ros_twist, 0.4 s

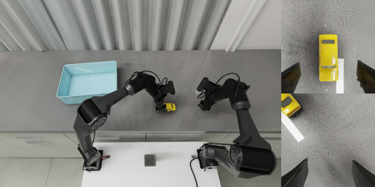R 235 -275 101, 29 17 -94, 78 -62 13, 67. L 240 -76 75, 0 -45 -89, -100 -4 2, 85. Camera -169 30 781, 55 2 -83, 0 -100 -2

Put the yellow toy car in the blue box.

right_twist: {linear: {x: 0.000, y: 0.000, z: 0.000}, angular: {x: 0.00, y: 0.00, z: 0.00}}
right_gripper: {position: 0.068}
left_twist: {linear: {x: 0.003, y: -0.037, z: -0.104}, angular: {x: 0.01, y: 0.01, z: 0.03}}
left_gripper: {position: 0.072}
